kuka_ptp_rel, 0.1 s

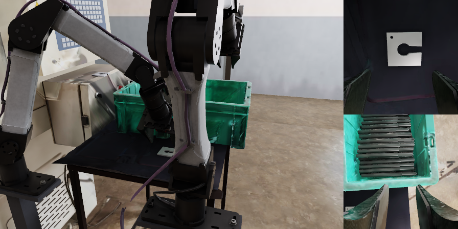R joints -3 74 76 -39 1 1, 363 -252 281, 80 -6 -60, -8 -100 0, 32. L joints -58 109 72 -32 -26 -48, 257 -85 56, 55 -5 -84, -9 -100 1, 74. Camera -418 -317 424, 89 27 -37, 29 -96 -1

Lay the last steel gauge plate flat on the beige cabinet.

R: GRIP(31.9)
L: PTP_REL {A1 -0.03, A2 0.04, A3 -0.05, A4 0.05, A5 -0.06, A6 0.00}
L: GRIP(74.2)
